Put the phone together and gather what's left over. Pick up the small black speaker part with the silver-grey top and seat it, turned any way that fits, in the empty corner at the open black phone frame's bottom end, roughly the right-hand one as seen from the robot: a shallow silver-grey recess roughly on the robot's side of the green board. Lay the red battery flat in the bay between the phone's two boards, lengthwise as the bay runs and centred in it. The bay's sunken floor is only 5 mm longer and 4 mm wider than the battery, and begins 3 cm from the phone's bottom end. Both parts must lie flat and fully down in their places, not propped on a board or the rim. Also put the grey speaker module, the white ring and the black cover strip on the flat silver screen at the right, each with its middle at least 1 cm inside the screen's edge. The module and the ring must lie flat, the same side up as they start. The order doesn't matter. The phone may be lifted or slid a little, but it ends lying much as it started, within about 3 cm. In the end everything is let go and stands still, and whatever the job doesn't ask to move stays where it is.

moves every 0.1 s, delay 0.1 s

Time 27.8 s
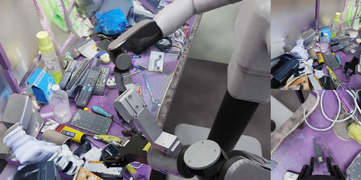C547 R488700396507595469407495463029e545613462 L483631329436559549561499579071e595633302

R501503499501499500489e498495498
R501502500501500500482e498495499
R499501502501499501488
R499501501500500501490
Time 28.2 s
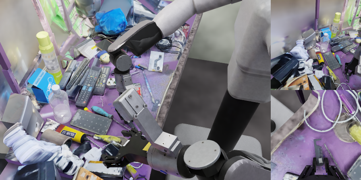C547 R489701395508595469407496463019e544613461 L483631329436559549561499579071e595633302

R499501501500500501490
R499501502501500500490
R501500501
R503499501
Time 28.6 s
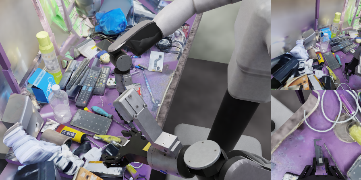C547 R489701395507595469407495463019e544612462 L483631329436559549561499579071e595633302

R503492501
R501485501
R502478508499508500490
R504474516499516501490
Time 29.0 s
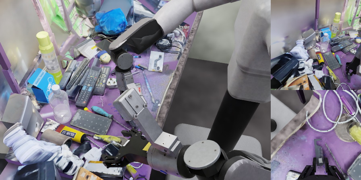C547 R490698396507595470406496465019e544611465 L483631329436559549561499579071e595633302

R502483514499510501490
R501492504e499493510
R500498499e498494500
R499499501
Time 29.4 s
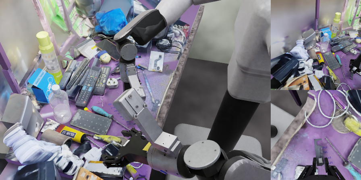C547 R491693399503595468403495476019e545609475 L483631329436559549561499579071e595633302

hold
R499498499
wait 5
R504500513500502500490
R509500527501505499490
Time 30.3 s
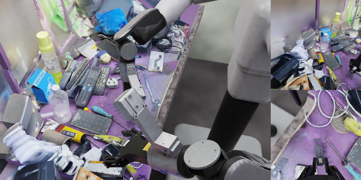C547 R491692400503595468403495476018e545609476 L483631329436559549561499579071e595633302

R511501535501506499490
R511500534500506500490
R511500534500506500490
R512501534500505499490
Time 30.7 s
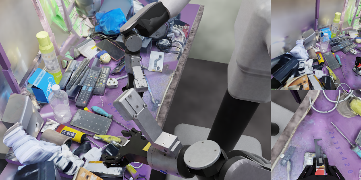C547 R495692413501595469401496484018e549608488 L483631329436559549561499579071e595633302

R512501534500505499490
R512501534500506499490
R512500534500506499490
R512500534500506499490
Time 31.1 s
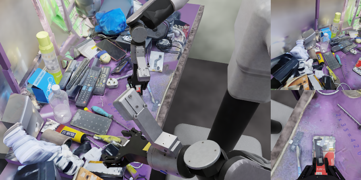C547 R499692426500595469400497491018e555608500 L483631329436559549561499579071e595633302

R512501534500506499490
R512501534500506499490
R512501534500506500490
R512501534500506500490
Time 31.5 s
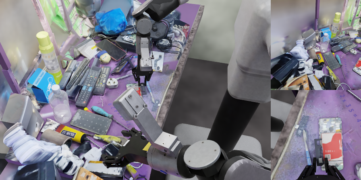C547 R504692439498595469400497499018e563607510 L483631329436559549561499579071e595633302

R513501534500506499490
R512501534500506499490
R512500534500506499490
R512501534500506499490
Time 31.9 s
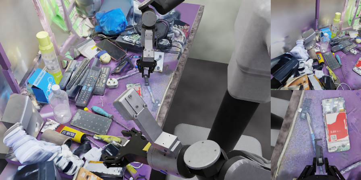C547 R508692453496595470400498507018e572605519 L483631329436559549561499579071e595633302

R512501534500506500490
R512501534500506500490
R513500534500506499490
R512501534500506499490
